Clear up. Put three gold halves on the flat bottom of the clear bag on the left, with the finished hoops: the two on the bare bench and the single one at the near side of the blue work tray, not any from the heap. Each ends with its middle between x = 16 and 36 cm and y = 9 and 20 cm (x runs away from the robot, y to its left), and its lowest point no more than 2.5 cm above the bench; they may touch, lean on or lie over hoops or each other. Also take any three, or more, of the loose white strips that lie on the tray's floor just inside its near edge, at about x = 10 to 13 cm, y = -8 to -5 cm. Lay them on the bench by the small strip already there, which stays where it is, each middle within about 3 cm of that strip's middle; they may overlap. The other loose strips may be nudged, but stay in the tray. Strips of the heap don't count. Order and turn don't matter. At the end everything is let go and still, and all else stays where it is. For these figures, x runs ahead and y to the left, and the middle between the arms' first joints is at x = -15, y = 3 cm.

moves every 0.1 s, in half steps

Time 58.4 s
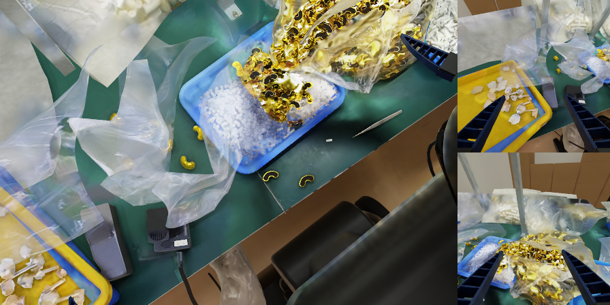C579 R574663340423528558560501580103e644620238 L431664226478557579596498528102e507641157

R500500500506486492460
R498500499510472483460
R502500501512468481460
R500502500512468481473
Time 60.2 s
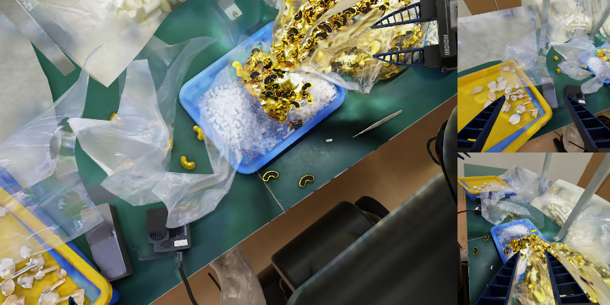C579 R556673330408539496487479597043e650628276 L431664226478557579596498528102e507641157

R436542462505438496500e463532622
R453540470509438492500e456520625
R472536481510442487500e453506620
R488528493511446486500e450494610
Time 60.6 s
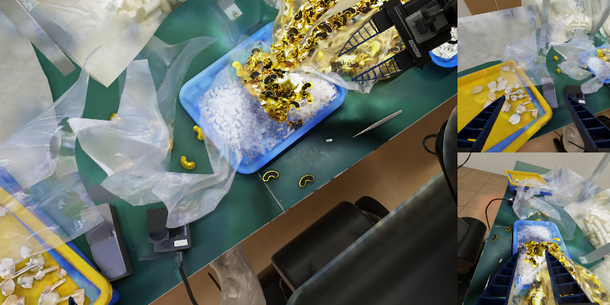C579 R548682324421546460446477581043e642631300 L431664226478557579596498528102e507641157

R502524507514452485500e451484598
R511516518514458485500e456478585
R518508523511468486500e461476568
R516502522508478489500e472480547
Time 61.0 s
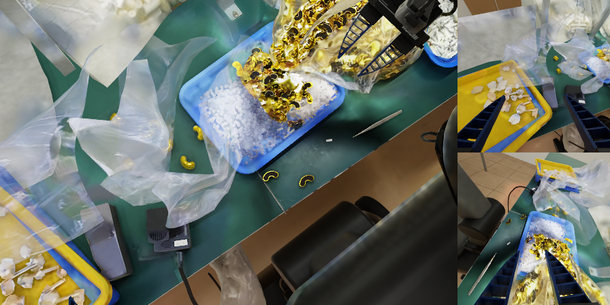C579 R551685327439558445424478561043e634627315 L431664226478557579596498528102e507641157

R512502514505486494500e482486527
R504500505501494498500e492494511
hold
hold
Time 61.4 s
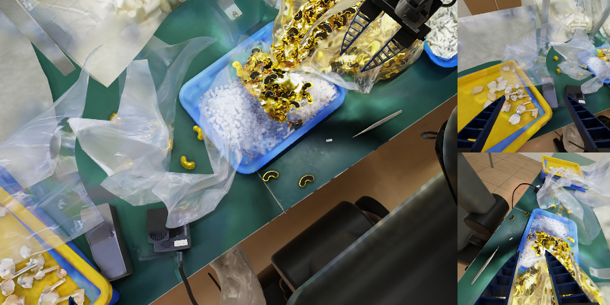C579 R552685328443560444421478557043e632626318 L431664226478557579596498528102e507641157

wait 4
R497502498e498500503
R490510490501496496500e491502506
R477518480503490492500e480504513
R464524468504486491500e468506519
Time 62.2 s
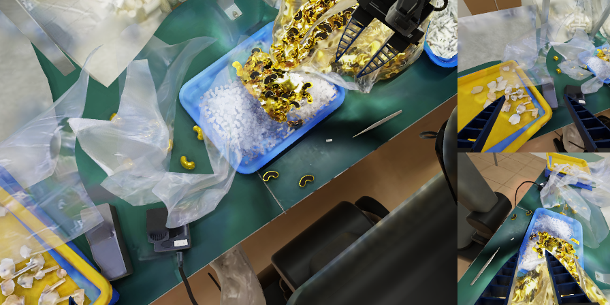C579 R550688325448563442418482554043e629626320 L431664226478557579596498528102e507641157

R457530460507482488500e460506523
R455534454509476484500e451506528
R452536451514474485500e443502532
R453538450518472486500e440498533
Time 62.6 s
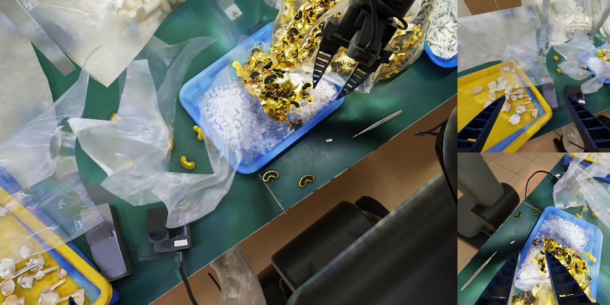C579 R541696317466573441408488538043e620627326 L431664226478557579596498528102e507641157

R457538450521470486500e435494534
R461536456525468486500e430490533
R466534462528468489500e429484532
R473532470530468490500e430478530
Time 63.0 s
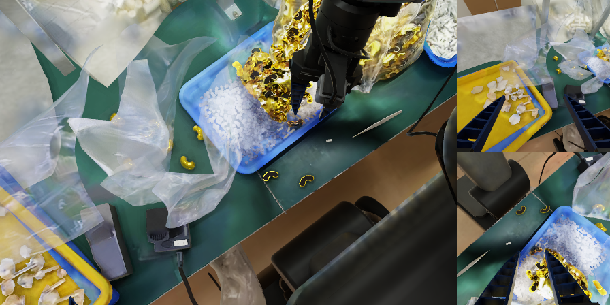C579 R535704309486586451402493516043e607624332 L431664226478557579596498528102e507641157

R480530477532468491500e431474528
R484524485532468494500e435472524
R489520494531470496500e440470520
R492518501528474499500e447468518
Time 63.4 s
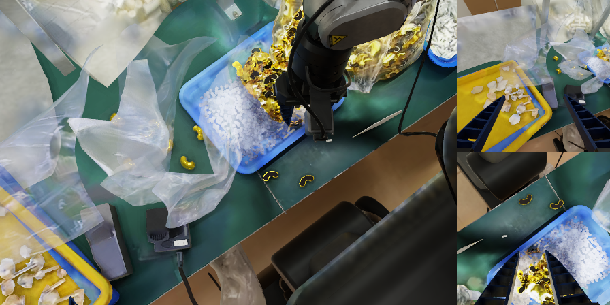C579 R532710308499596471400497495043e594618337 L431664226478557579596498528102e507641157

R495514506526476499500e453468512
R500510507521480498500e460472510
R498508506517484500500e467476508
R498506506513488500500e476482505
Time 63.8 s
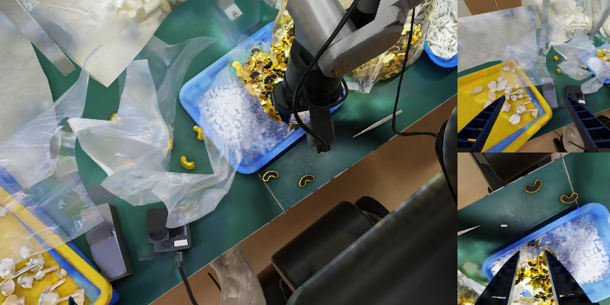C579 R533712311502599486402500482043e587613339 L431664226478557579596498528102e507641157

R499502502507492500500e486490502
Re494496501
R498500496
hold
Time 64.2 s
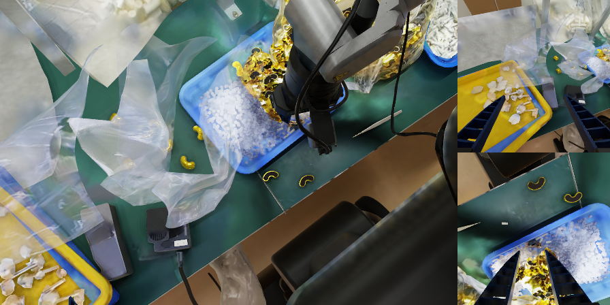C579 R533713311503599488402500480043e585612339 L431664226478557579596498528102e507641157

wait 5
R500510497500502500500
R498522499500504500500
R501530498498506499500
R501528498
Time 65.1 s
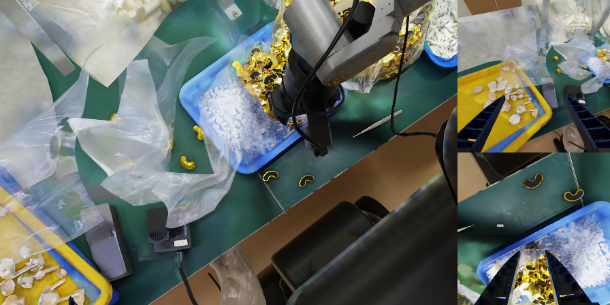C579 R532717311502599488402500482043e585614338 L431664226478557579596498528102e507641157

R501524498
R501524498
R501518498
R501514498
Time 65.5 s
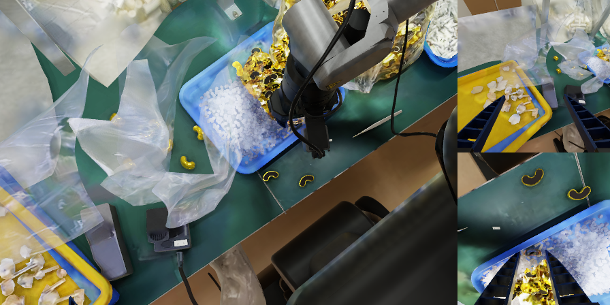C579 R532720311502599488401500483043e584616337 L431664226478557579596498528102e507641157

R500508500500500500495
R503504500500502500495
R501502498500500500492
R501500498500500500492
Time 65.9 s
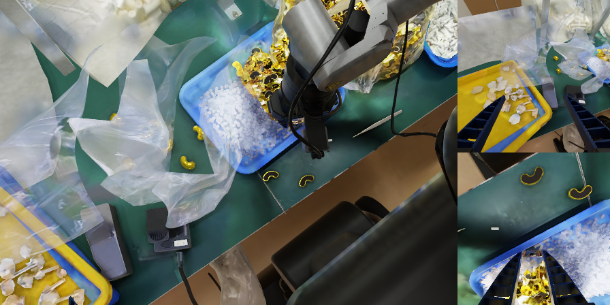C579 R532721311502599488401500483035e584617337 L431664226478557579596498528102e507641157

R501500498500500500492
R501500498500500500492
R503500500500500500492
R503502500500500500495
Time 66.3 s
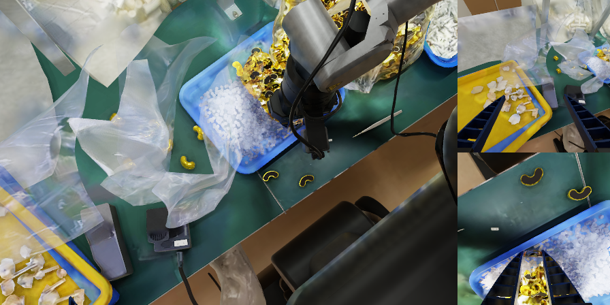C579 R532721310502599488401500483032e584617337 L431664226478557579596498528102e507641157

R502502501500500500506
R502492501
R502480501
R500472500
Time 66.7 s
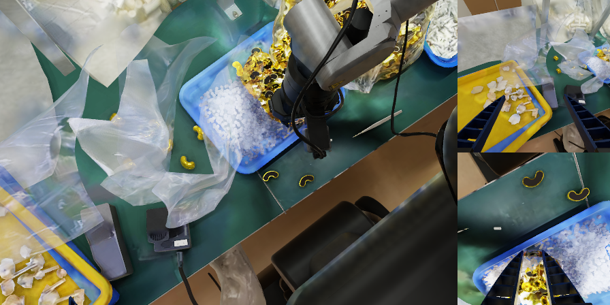C579 R532719310502599488401500483032e585616338 L431664226478557579596498528102e507641157

R499470502
R499470502
R500470503
R499470502
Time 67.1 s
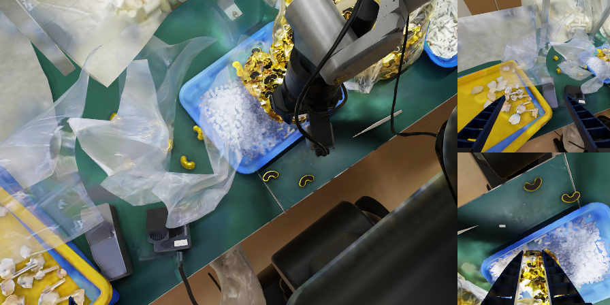C579 R532713310502599488401500483032e586612339 L431664226478557579596498528102e507641157

R499470502
R499472502
R500484503
R500494503
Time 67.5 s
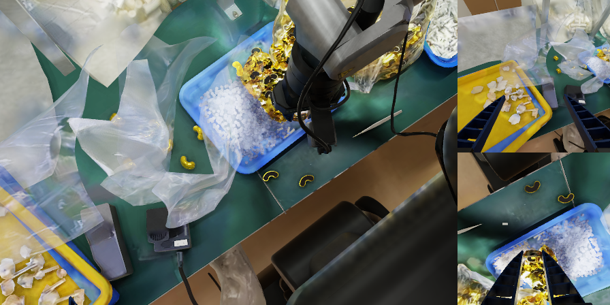C579 R532709310501599488401499483032e586610340 L431664226478557579596498528102e507641157

hold
hold
R496500499500502500500e493500500
R479504494500508500500e480502497
R458508486500516503500e463506492
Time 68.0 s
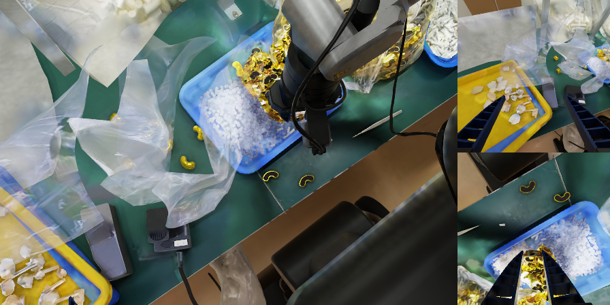C579 R529709310501599488401499488032e583610340 L431664226478557579596498528102e507641157

R440512480501520506500e448504489
R426514475502524507500e435504484
R417514470504526505500e424502478
R411514466502528507500e417500470
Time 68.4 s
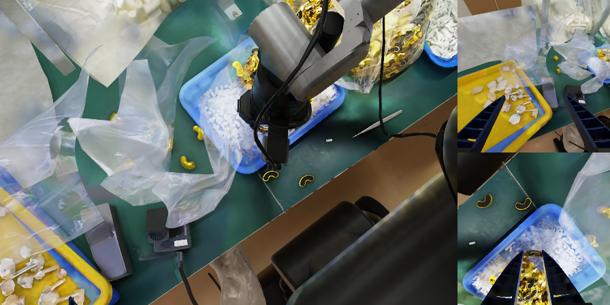C579 R514712304494599490400495508032e570611336 L431664226478557579596498528102e507641157

R408512466503530510500e418496466
R411510466506528509500e419492462
R414508465506526509500e422492457
R420506467504524511500e431490456
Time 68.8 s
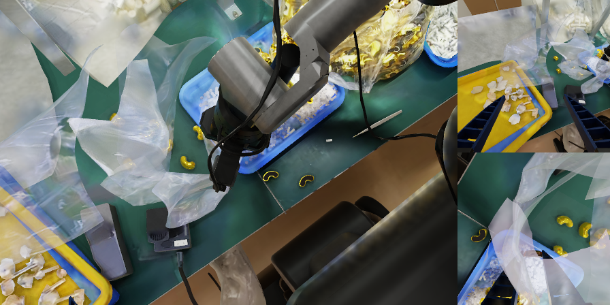C579 R496713296485599495405488530032e555609328 L431664226478557579596498528102e507641157

R430504473504520511500e441490458
R442502477504516508500e452490461
R456500482504512505500e464494468
R474500488502506504500e479496482
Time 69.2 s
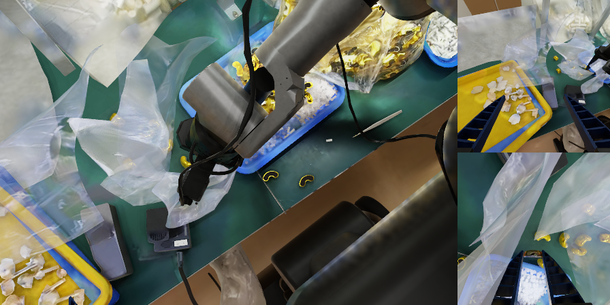C579 R485714292480598499410482541032e546608321 L431664226478557579596498528102e507641157

R489502494e493498492
hold
hold
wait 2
R500512500
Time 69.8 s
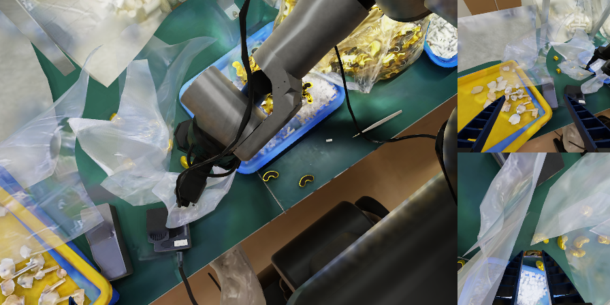C579 R484714292479598499411481541032e545608321 L431664226478557579596498528102e507641157

R500524500
R503524500
R503520500
R501520498e511530496
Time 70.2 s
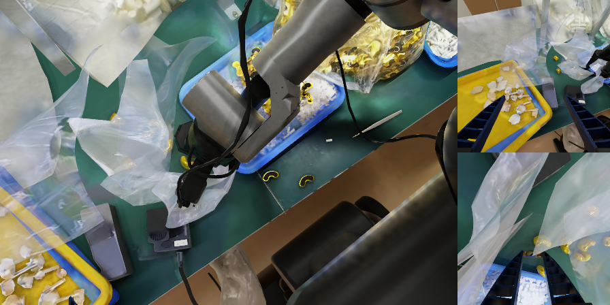C579 R484718292479598499411481540032e545610319 L431664226478557579596498528102e507641157

R501516498e512530497
R504512495
R501506498500500500514
R501502498500500500510
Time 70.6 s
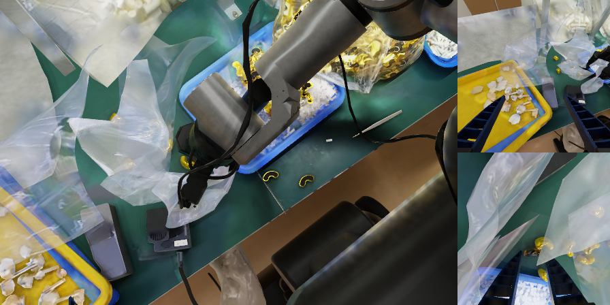C579 R484720292479598499411481541039e546614319 L431664226478557579596498528102e507641157

hold
hold
hold
hold
R501488498
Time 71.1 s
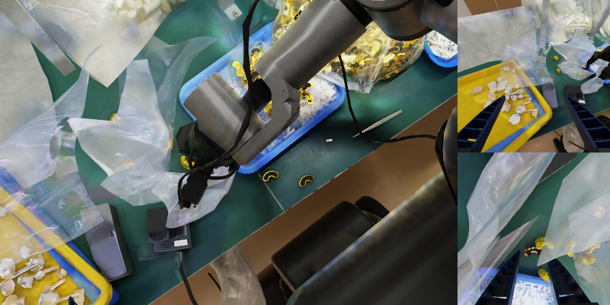C579 R484720292479598499411481541042e546614319 L431664226478557579596498528102e507641157

R500476500
R498478503
R498478503500500500495
R500474503500500500495
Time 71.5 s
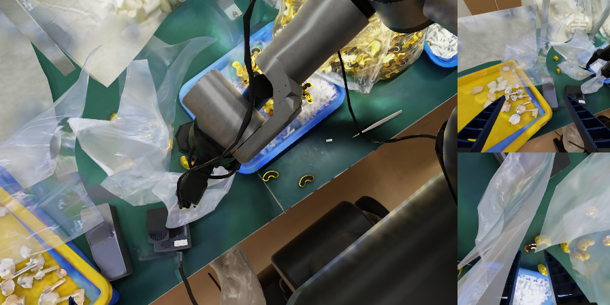C579 R485716291479598499410482541039e546611321 L431664226478557579596498528102e507641157

R498468503502500501492
R499468502500500500492
R499468502500500500492
R498478503500500500495
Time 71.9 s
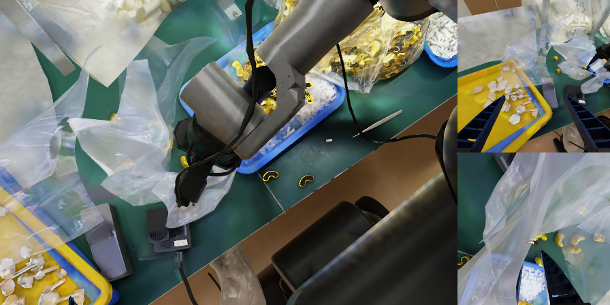C579 R485710291479598499411482541028e547608322 L431664226478557579596498528102e507641157

R499490502
R499496504
R499498504
hold
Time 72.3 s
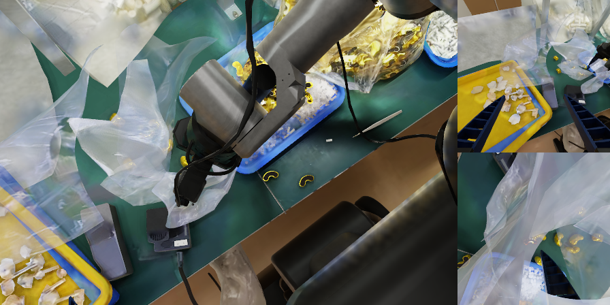C579 R484709291479598498411482541027e547607323 L431664226478557579596498528102e507641157

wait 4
R504500501500502500500e502500501
R522506497500506497500e505502504
R544512491498512493500e511508508
R566518485498518489500e519512512
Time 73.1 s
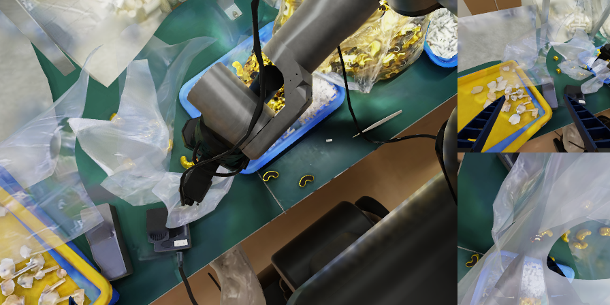C579 R490710291482598499413485548027e549608324 L431664226478557579596498528102e507641157

R583520482497522488500e524516515
R594520478497524488500e530516517
R601516478497528488500e533518520
R605512474495528486500e534518518
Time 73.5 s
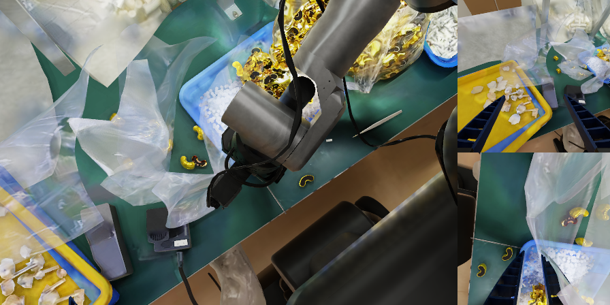C579 R509713287491600500424493565027e554611327 L431664226478557579596498528102e507641157

R605508474497528488500e535518516
R599504474497528490500e535518516
R592500474497524490500e535516514
R581496478499522492500e529514512
